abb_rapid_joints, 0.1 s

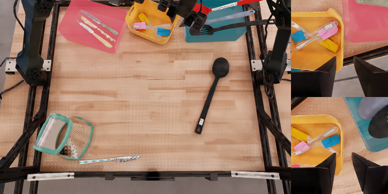R joints -29 115 94 -62 -1 86, 200 -99 109, 6 13 -99, -43 -89 -15, 26. L joints 41 128 115 -67 4 155, 300 88 112, 6 -20 -98, 44 89 -16, 29. Camera -300 27 831, 27 0 -96, 0 -100 0
T_ROB_R: MoveAbsJ [-29.0,114.6,94.4,-62.1,-0.7,86.4], vmax, fine, tool0;
T_ROB_R: g_MoveTo 25.6;
T_ROB_L: MoveAbsJ [40.7,127.7,114.9,-66.9,4.5,155.5], vmax, fine, tool0;
T_ROB_L: g_MoveTo 28.6;

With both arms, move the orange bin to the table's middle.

T_ROB_R: MoveAbsJ [-29.1,116.4,92.3,-58.2,-0.8,86.1], vmax, fine, tool0;
T_ROB_R: g_MoveTo 26.1;
T_ROB_L: MoveAbsJ [39.6,128.7,111.8,-62.8,4.1,153.7], vmax, fine, tool0;
T_ROB_L: g_MoveTo 28.9;
